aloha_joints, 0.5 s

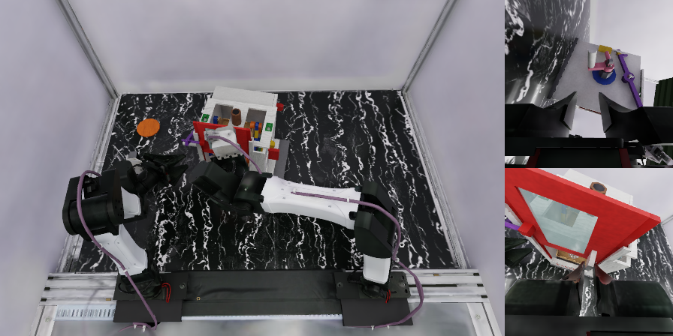R joints 69 107 90 -28 63 28, 287 59 230, 95 -2 -31, 6 -97 23, 14. L joints 13 100 22 60 44 -86, 358 248 102, 83 -52 -23, 27 1 96, 43. Camera -183 11 959, 52 1 -86, 0 -100 -1
[0.222, 1.753, 0.381, 1.052, 0.763, -1.499, 0.50, 1.204, 1.876, 1.576, -0.490, 1.097, 0.496, 0.17]

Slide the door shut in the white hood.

[0.222, 1.753, 0.381, 1.052, 0.763, -1.499, 0.49, 1.207, 1.904, 1.634, -0.465, 1.069, 0.482, 0.00]
